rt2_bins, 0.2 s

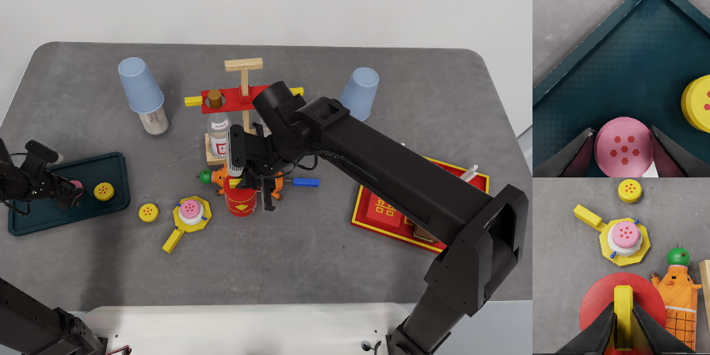R 289 17 164, -5 56 -83, 100 9 0, 12. L 346 419 22, 42 -22 -88, -48 -87 -1, 42. Camera -2 -12 747, 46 -3 -89, -1 -100 3

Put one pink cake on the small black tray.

0 128 128 128 128 128 128 255 129 128 129 128 128 128 255
